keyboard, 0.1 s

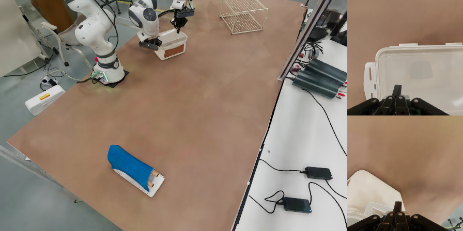R -163 778 1175, -10 86 50, -97 -20 16, 0. L 14 729 1273, -11 99 -6, -87 -12 -47, 0. Camera 873, -2 81 59, 100 2 0

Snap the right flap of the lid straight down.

R> k2 l3
